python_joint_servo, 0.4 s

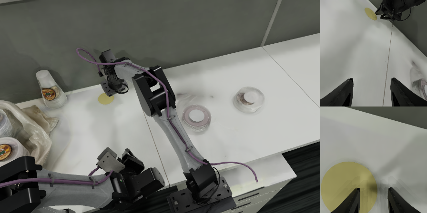R joints 17 149 124 -40 -4 0, 566 -25 25, 38 19 -90, 31 -95 -7, 30. L joints -84 79 28 -15 -65 -107, 174 -2 126, 92 -8 -39, 20 -75 63, 40. Camera -221 4 855, 60 -20 -78, -32 -95 0
right.servo_j([0.296, 2.596, 2.161, -0.703, -0.073, 0.007])
right.gripper.move(0.030)
left.servo_j([-1.466, 1.373, 0.484, -0.263, -1.129, -1.865])
left.gripper.move(0.040)

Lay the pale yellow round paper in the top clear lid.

right.servo_j([0.297, 2.608, 2.134, -0.685, -0.069, 0.005])
